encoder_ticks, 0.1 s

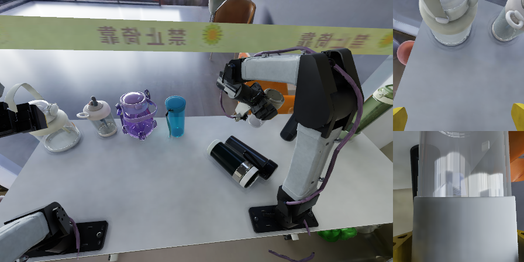R joints 18 111 85 -76 59 -70, 355 -343 152, 17 -85 -50, 99 14 9, 80. L joints 20 52 68 -76 0 0, 185 378 236, 46 17 -87, 35 -94 0, 93. Camera -95 -5 542, 64 -10 -76, -10 -99 5
2258,3307,3011,1181,2723,1253,80,2278,2645,2820,1182,2048,2047,93

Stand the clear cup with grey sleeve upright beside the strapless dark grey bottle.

2240,3320,3018,1182,2796,1202,38,2278,2645,2820,1182,2048,2047,94
